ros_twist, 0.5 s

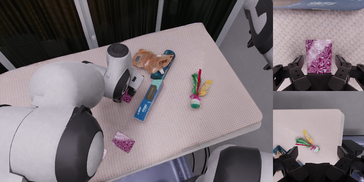R 335 -494 330, 0 0 -100, -100 1 0, 85. L 508 -75 12, 0 0 -100, -66 75 0, 69. Camera 98 13 893, 41 -15 -90, -35 -94 0

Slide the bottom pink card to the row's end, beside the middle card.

right_twist: {linear: {x: 0.000, y: 0.000, z: 0.000}, angular: {x: 0.00, y: 0.00, z: 0.00}}
right_gripper: {position: 0.085}
left_twist: {linear: {x: 0.002, y: -0.001, z: 0.002}, angular: {x: -0.01, y: 0.01, z: -0.03}}
left_gripper: {position: 0.048}
